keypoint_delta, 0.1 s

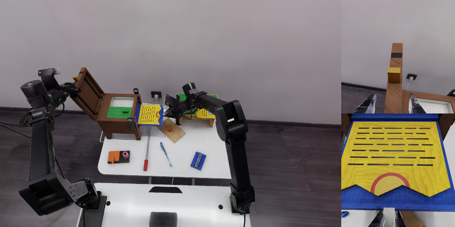R -41 874 598, -80 60 2, 3 1 100, 10. L -416 613 574, 10 34 93, 98 -20 -4, 34. Camera 1007, -2 82 57, 100 2 0

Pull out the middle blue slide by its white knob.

R506499498506506509506506494 L500500500504499500496501500
